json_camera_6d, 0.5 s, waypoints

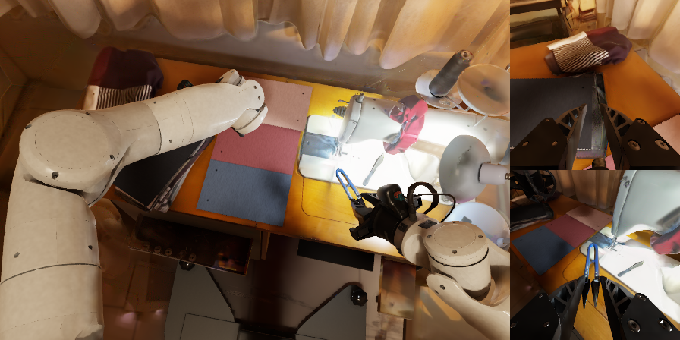R 217 66 736, -32 -29 90, 89 -43 17, 26. L -165 -122 862, -53 -2 85, 55 -77 32, 22. Camera 800, -1 -40 -92
{"right": {"position": [0.217, 0.066, 0.736], "rotation": [-0.336, -0.854, -0.397, 0.887, -0.429, 0.173], "gripper": 0.026}, "left": {"position": [-0.165, -0.122, 0.862], "rotation": [-0.644, -0.641, -0.418, 0.554, -0.767, 0.323], "gripper": 0.022}}

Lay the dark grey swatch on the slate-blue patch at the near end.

{"right": {"position": [0.217, 0.066, 0.736], "rotation": [-0.336, -0.854, -0.397, 0.886, -0.429, 0.173], "gripper": 0.000}, "left": {"position": [-0.182, -0.118, 0.865], "rotation": [-0.645, -0.640, -0.418, 0.554, -0.768, 0.321], "gripper": 0.023}}
